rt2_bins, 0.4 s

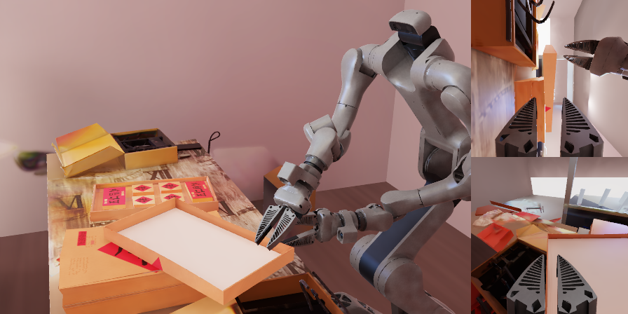R 583 225 236, 72 35 -61, 44 -90 0, 31. L 444 61 156, 100 0 3, -3 0 100, 65. Base. Camera 1090 1346 919, -33 -88 -34, -94 35 0

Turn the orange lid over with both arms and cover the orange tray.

0 128 128 128 128 128 128 188 128 128 128 128 128 128 116 136 140 128
